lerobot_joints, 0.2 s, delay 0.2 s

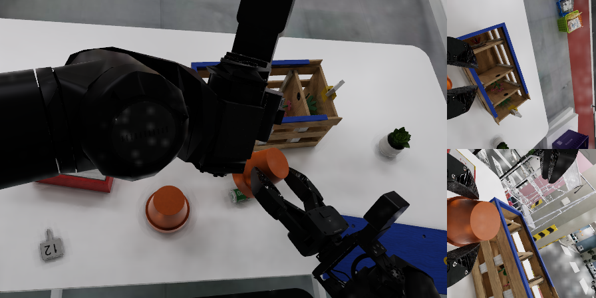R joints -12 -43 70 -121 -52 -20 -41, 402 2 142, 89 41 -22, 26 -83 -49, 67. L joints -103 57 -102 -131 130 18 49, 461 45 272, 58 -40 -71, -44 -89 15, 25. Camera 151 209 735, 43 -20 -88, -10 -98 17
{"right_j1.pos": -12.4, "right_j2.pos": -42.7, "right_j3.pos": 70.1, "right_j4.pos": -120.6, "right_j5.pos": -52.4, "right_j6.pos": -20.5, "right_j7.pos": -41.2, "right_grip.pos": 75, "left_j1.pos": -103.4, "left_j2.pos": 56.8, "left_j3.pos": -102.4, "left_j4.pos": -130.8, "left_j5.pos": 130.0, "left_j6.pos": 18.5, "left_j7.pos": 48.6, "left_grip.pos": 28}

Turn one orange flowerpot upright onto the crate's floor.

{"right_j1.pos": -5.8, "right_j2.pos": -42.3, "right_j3.pos": 68.2, "right_j4.pos": -118.1, "right_j5.pos": -67.4, "right_j6.pos": -40.7, "right_j7.pos": -15.9, "right_grip.pos": 56, "left_j1.pos": -105.7, "left_j2.pos": 66.4, "left_j3.pos": -100.5, "left_j4.pos": -134.4, "left_j5.pos": 120.5, "left_j6.pos": 27.9, "left_j7.pos": 28.1, "left_grip.pos": 29}
